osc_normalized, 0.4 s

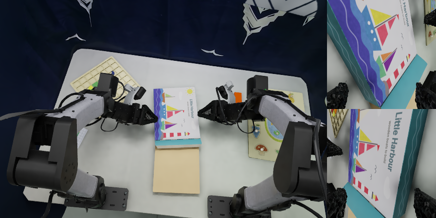R 294 -113 85, 9 77 -63, 19 -63 -75, 70. L 265 85 76, 8 -79 -61, -24 -61 76, 70. Camera -13 22 793, 41 2 -91, 8 -100 1

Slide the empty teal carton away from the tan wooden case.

[0.184, 0.043, -0.063, 0.001, 0.000, 0.006, -0.49, 0.192, -0.001, -0.065, 0.001, -0.006, 0.006, -0.49]
